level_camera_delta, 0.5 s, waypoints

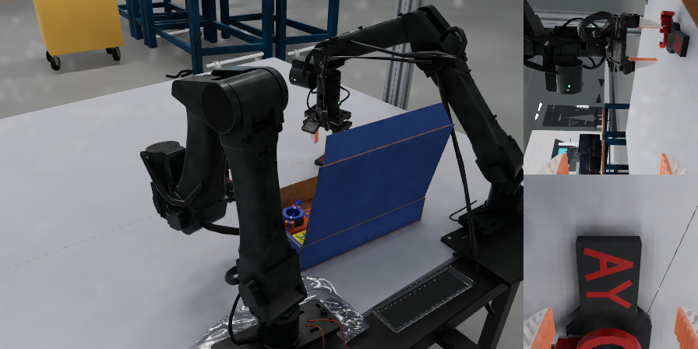R 167 566 1113, 4 100 5, -78 0 63, 63. L -49 468 820, 63 4 78, 2 100 -7, 47. Camera 625, 0 51 86, 100 0 0

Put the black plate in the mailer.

R508500503494501504499 L502513498493499494499
